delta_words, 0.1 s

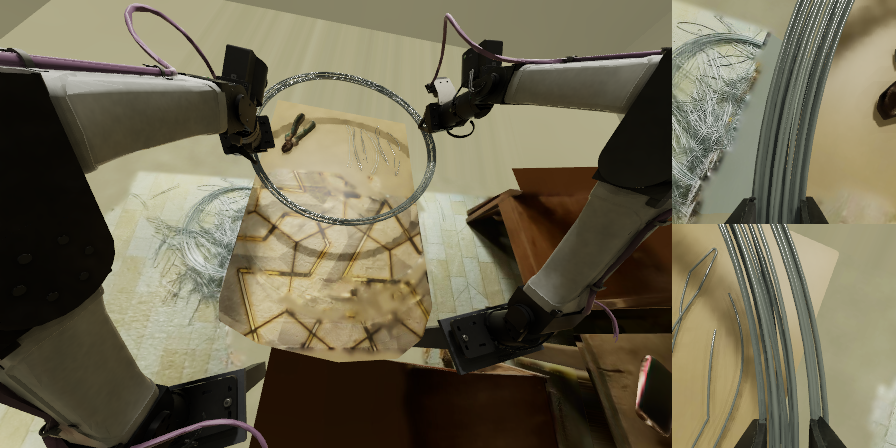R 301 398 550, -18 81 56, 95 -1 31, 16. L -166 396 420, -19 79 58, 95 0 31, 16. Camera 504, 9 88 47, 99 -11 0

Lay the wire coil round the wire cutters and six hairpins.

R right 2 down 18 away 52 tipnear 3 tipleft 1 close 16 L right 12 down 12 away 48 tipnear 3 cw 1 tipright 3 close 16
